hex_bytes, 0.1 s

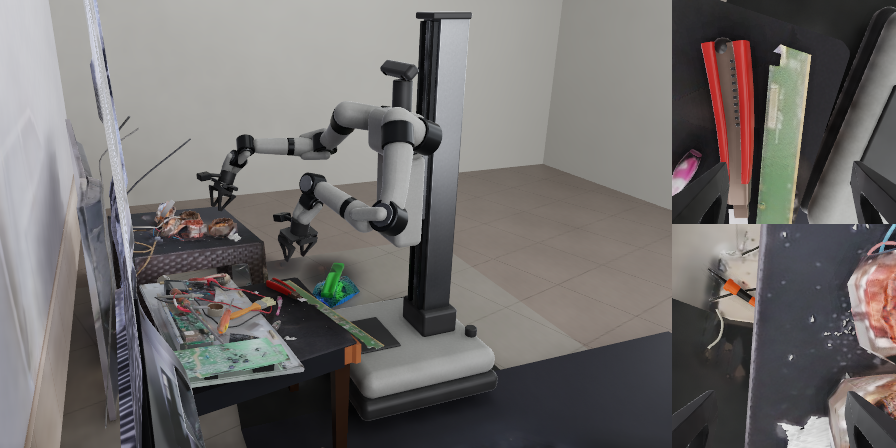R -434 688 2080, -34 91 -24, -57 0 82, 59. L -127 726 1706, -17 96 20, 75 -1 66, 59. Base. Camera 840, 0 34 94, 100 0 0

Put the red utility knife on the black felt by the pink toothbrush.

80080080080080080054A80080080080080080054A83E80C800
